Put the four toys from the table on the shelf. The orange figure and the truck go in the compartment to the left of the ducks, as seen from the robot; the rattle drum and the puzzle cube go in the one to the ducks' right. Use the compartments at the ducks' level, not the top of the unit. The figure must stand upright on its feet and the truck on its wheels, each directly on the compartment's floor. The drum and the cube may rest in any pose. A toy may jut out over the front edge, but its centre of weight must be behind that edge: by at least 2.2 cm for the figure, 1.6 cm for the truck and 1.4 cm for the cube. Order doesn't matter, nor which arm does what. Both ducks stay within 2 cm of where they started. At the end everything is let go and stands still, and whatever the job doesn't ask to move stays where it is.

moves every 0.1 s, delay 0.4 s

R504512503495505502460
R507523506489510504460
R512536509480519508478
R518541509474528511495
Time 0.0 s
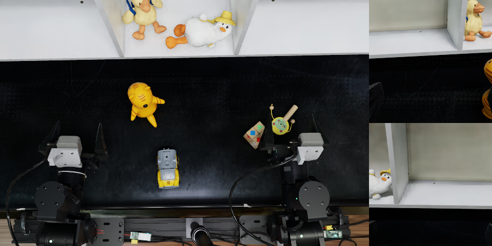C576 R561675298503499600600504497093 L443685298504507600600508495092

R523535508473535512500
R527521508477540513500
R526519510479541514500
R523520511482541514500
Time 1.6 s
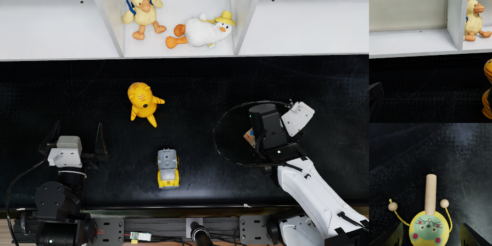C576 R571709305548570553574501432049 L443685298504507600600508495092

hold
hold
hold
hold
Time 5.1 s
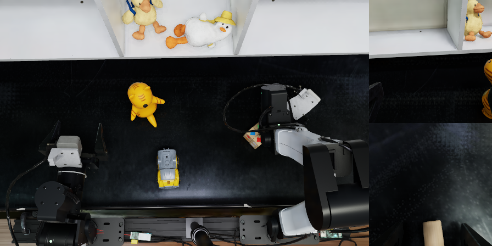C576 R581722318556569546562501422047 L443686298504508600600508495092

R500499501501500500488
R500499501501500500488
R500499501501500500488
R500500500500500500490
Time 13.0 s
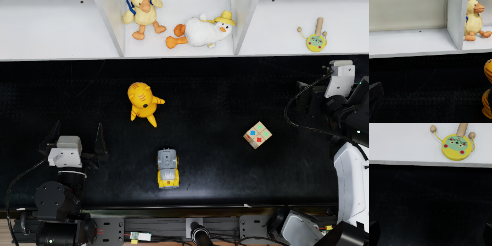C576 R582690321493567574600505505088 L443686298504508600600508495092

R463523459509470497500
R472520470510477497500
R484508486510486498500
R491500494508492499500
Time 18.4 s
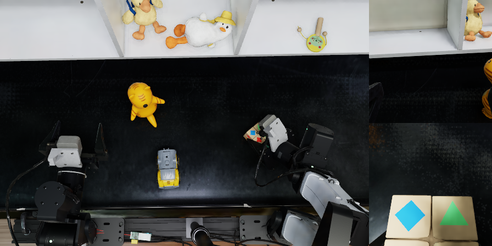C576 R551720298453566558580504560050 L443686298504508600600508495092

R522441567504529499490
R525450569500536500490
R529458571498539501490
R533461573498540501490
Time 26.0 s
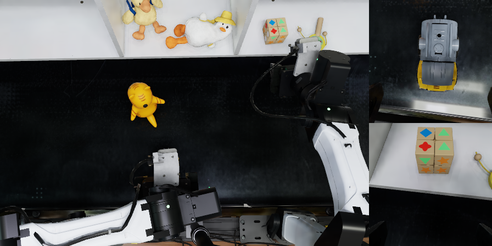C576 R566686335493567574600503507076 L493703268494588547600503507092

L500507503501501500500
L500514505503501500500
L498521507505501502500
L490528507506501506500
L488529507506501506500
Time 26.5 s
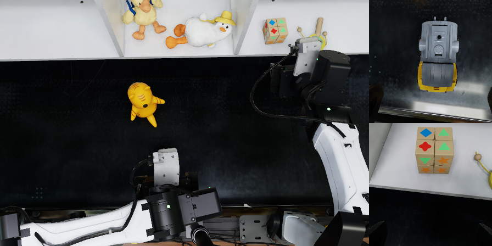C576 R566686335493567574600503507076 L493703268494588548600503507092

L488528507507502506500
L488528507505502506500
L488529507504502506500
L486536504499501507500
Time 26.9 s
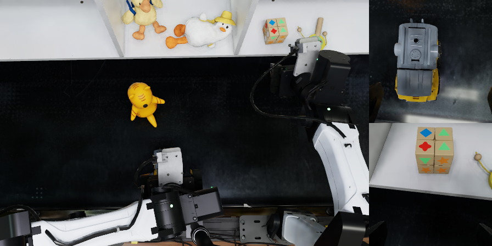C576 R566686335493567574600503507076 L496707271497585553600499507092

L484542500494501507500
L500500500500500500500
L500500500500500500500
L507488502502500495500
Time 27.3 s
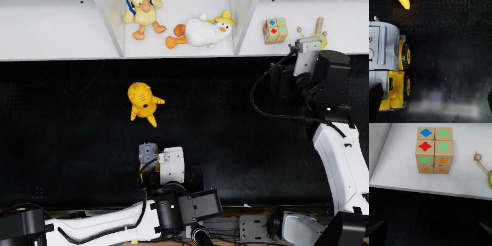C576 R566686335493567574600503507076 L497710276498578563600498505092

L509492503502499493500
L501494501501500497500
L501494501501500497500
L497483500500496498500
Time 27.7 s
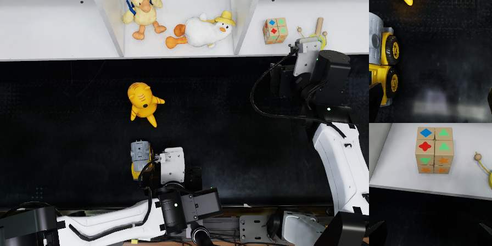C576 R566686335493567574600503507076 L496713276495578562600502505092

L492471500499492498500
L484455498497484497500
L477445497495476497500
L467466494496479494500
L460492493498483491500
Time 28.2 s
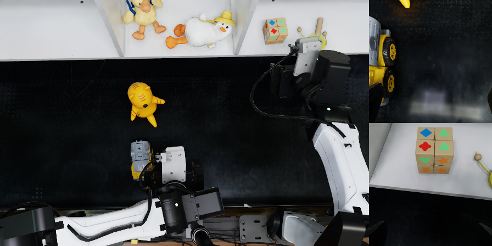C576 R566686335493567574600503507076 L497710276495578562600501507092

L460517491497490495500
L465531492497494500500
L479528494496496502500
L485518496496498503500
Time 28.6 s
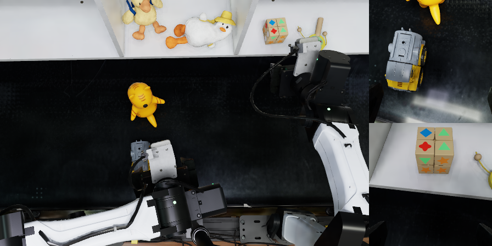C576 R566686335493567574600503507076 L489695275485579559597501523092

L491509497497498501500
L491508497498498501500
L491508497498499501500
L491509497497499501500
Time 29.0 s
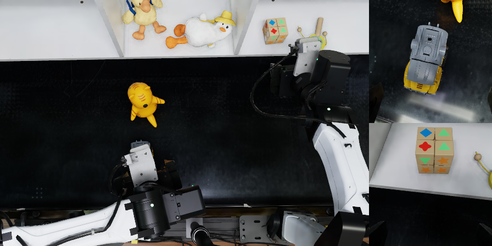C576 R566686335493567574600503507076 L481700274483580558596499529092

L494506498
L497503498
L498502499
hold
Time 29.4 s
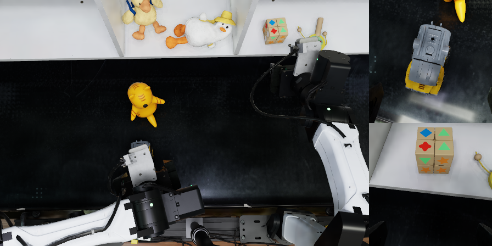C576 R566686335493567574600503507076 L480701273483580557595500530092

hold
hold
hold
L499505500502502501500
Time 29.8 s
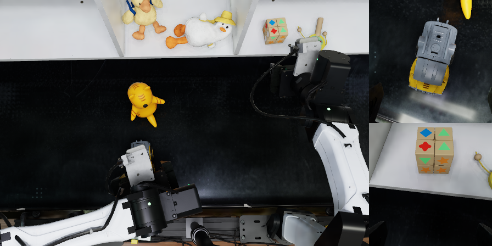C576 R566686335493567574600503507076 L479702273482581555595500531092

L498511501504503502500
L496515501507506503500
L495514503510507504500
L495512504512509505500
L496511506513509505500
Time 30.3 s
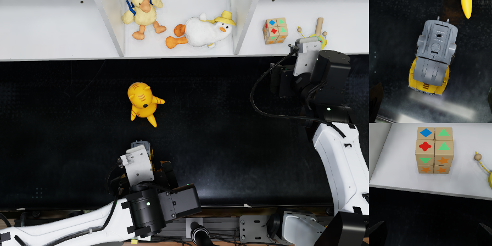C576 R566686335493567574600503507076 L478704273483581555595500531092

L497510508513510505500
L496509509513510505500
L496508511513509506500
L497507512512509507500
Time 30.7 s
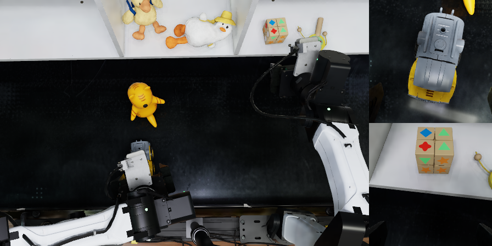C576 R566686335493567574600503507076 L477710273485577562597499525092

L497507513510508507500
L496509513508506507500
L494511513505504508500
L493512513503502508500
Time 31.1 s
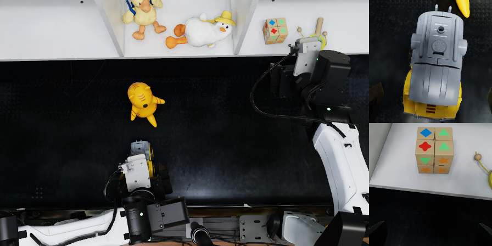C576 R566686335493567574600503507076 L477715276490570571599497516092

L493513511502502508500
L494513510502502507500
L494509506501502507500
L494505503500502507500
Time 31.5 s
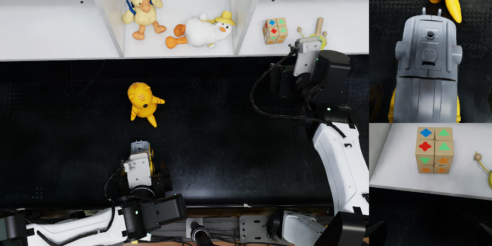C576 R566686335493567574600503507076 L478718279495565576599495511092

L497502501500501505500
L498502501501501504500
L498502501501500503500
L498502500501500503500
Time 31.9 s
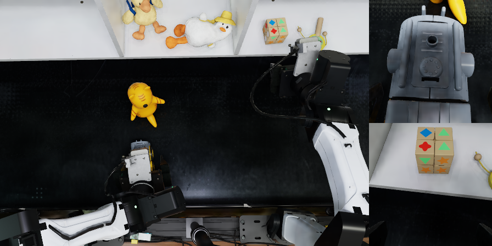C576 R566686335493567574600503507076 L477722282494564577599497510092

L498500500
hold
hold
hold
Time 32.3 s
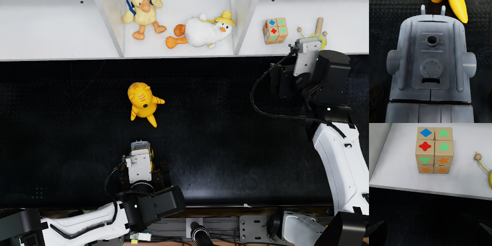C576 R566686335493567574600503507076 L476722282493564577600500509092

hold
hold
hold
hold
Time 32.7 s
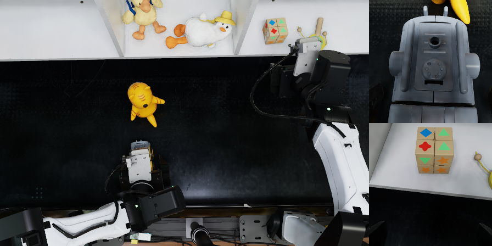C576 R566686335493567574600503507076 L476722283492563577600502509092

L501500500500500499493
L501500500500500499493
L501500500500500499486
L501500500500500499486
L501500500500500499486
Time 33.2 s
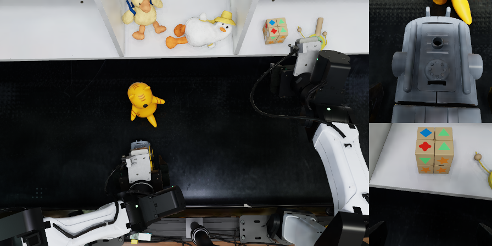C576 R566686335493567574600503507076 L475722283491563577600502509091

L501500500500500500486
L501500500500500500486
L501500500500500500486
L501500500500500500486
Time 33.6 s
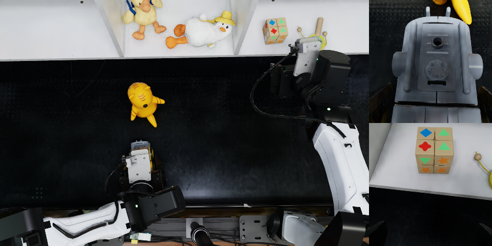C576 R566686335493567574600503507076 L475722283491563577600502509074

L501500500500500500493
L501500500500500499493
L500486501499500500493
L499473501
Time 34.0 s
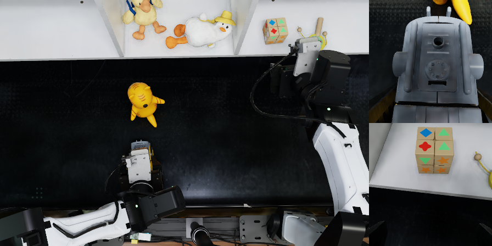C576 R566686335493567574600503507076 L475722283491563577600502509060

L490451510500499497490
L486434519502499493490
L467439531503499495490
L454452537502501498490
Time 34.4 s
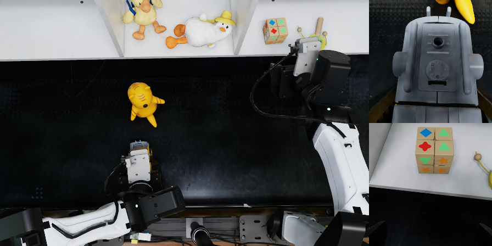C576 R566686335493567574600503507076 L474722282489564576599506510060

L443470539499504504490
L441482538497508507490
L443490537495512508490
L447493537494515506490
